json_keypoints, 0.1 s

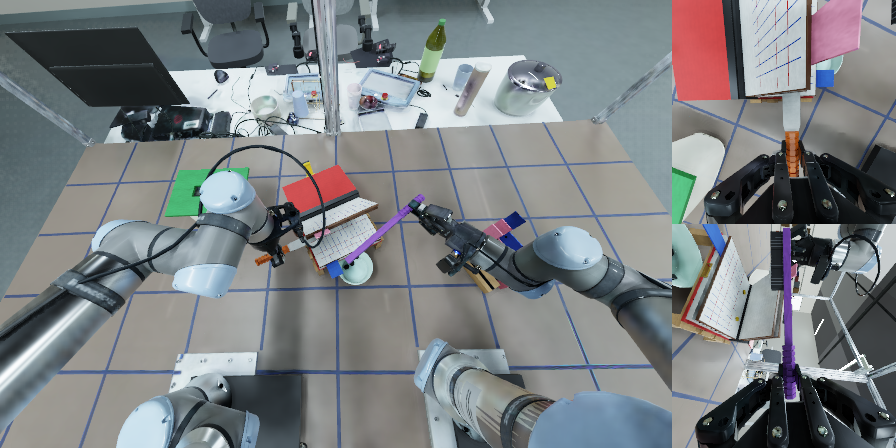R 472 -218 269, 67 74 -2, -9 11 99, 20. L 384 151 197, 0 0 -100, -91 -41 0, 21. Camera 181 -34 810, 42 3 -91, -2 -100 -5
{"right": {"points": [392.1, -307.4, 270.9, 474.1, -220.3, 248.6, 470.5, -216.0, 288.5]}, "left": {"points": [383.8, 151.5, 317.2, 365.3, 142.6, 197.2, 402.2, 159.5, 197.1]}}

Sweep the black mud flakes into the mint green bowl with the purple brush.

{"right": {"points": [385.0, -323.8, 329.8, 448.0, -222.7, 312.5, 443.3, -218.5, 331.5]}, "left": {"points": [384.0, 151.7, 317.3, 374.8, 147.0, 197.3, 393.1, 155.3, 197.3]}}
